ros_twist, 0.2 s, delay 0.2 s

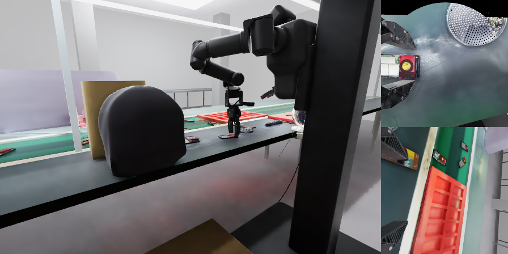R 374 -327 201, 79 21 -57, 26 -96 2, 108. L 257 89 20, -1 -6 -100, -95 31 0, 64. Camera -543 947 341, 81 -54 -23, -56 -83 -1

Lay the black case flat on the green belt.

right_twist: {linear: {x: 0.000, y: 0.000, z: 0.000}, angular: {x: 0.00, y: 0.00, z: 0.00}}
right_gripper: {position: 0.108}
left_twist: {linear: {x: 0.015, y: 0.061, z: -0.006}, angular: {x: -0.69, y: 0.24, z: -0.02}}
left_gripper: {position: 0.066}
